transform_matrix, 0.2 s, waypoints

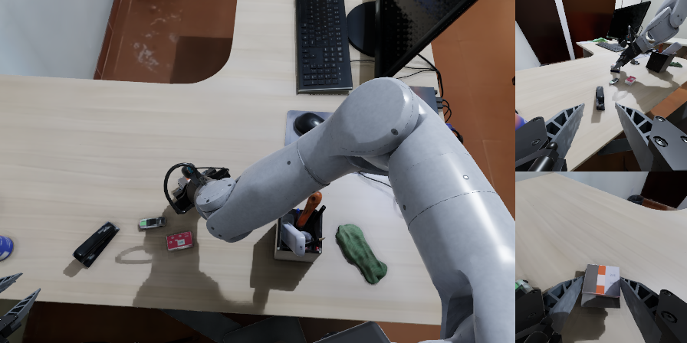R 457 57 32, 63 22 -75, 34 -94 0, 52. L 312 398 126, 54 -69 -48, -79 -61 0, 49. Camera 104 10 836, 38 -13 -92, -32 -95 0
right matrix: 0.703 0.336 0.627 0.457 0.252 -0.942 0.223 0.057 0.665 0.001 -0.747 0.032; gripper: 0.052
left matrix: 0.295 -0.789 0.539 0.312 -0.376 -0.615 -0.693 0.398 0.878 0.001 -0.478 0.126; gripper: 0.049

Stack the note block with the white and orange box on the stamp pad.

right matrix: 0.702 0.339 0.626 0.456 0.254 -0.941 0.225 0.058 0.665 0.002 -0.747 0.027; gripper: 0.017
left matrix: 0.293 -0.789 0.540 0.311 -0.376 -0.615 -0.693 0.398 0.879 0.000 -0.477 0.126; gripper: 0.050
